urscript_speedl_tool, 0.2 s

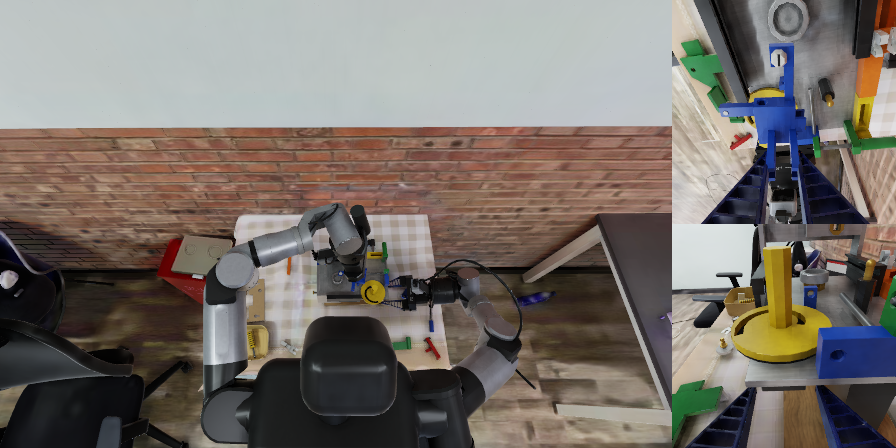R 164 1165 309, -98 18 -2, -2 1 100, 51. L 84 1011 337, 21 97 -8, 15 5 99, 24. Camera 1296, 0 89 45, 100 0 0

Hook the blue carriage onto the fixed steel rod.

speedl(in_tool([0.000, 0.000, 0.000, 0.00, 0.00, 0.00]), a=5) # right
rq_move(129) # right
speedl(in_tool([-0.065, 0.039, 0.092, 0.07, -0.12, -0.38]), a=5) # left
rq_move(225) # left
